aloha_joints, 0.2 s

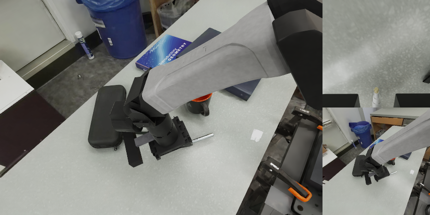R joints 26 134 98 -63 3 -29, 339 130 32, -12 -11 -99, 82 -57 -4, 8. Camera 221 309 518, 43 -39 -81, -79 -60 -13
[0.447, 2.337, 1.711, -1.098, 0.046, -0.510, 0.11]

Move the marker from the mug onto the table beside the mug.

[0.450, 2.356, 1.713, -1.070, 0.061, -0.503, 0.00]
